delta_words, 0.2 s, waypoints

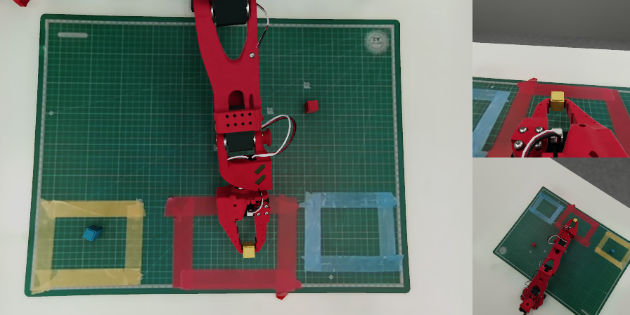R 32 367 -100, 9 40 -91, -100 1 -10, 16. Camera 420, 2 100 6, 100 -2 0

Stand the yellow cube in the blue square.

R right 23 up 3 away 4 ccw 3 close 16
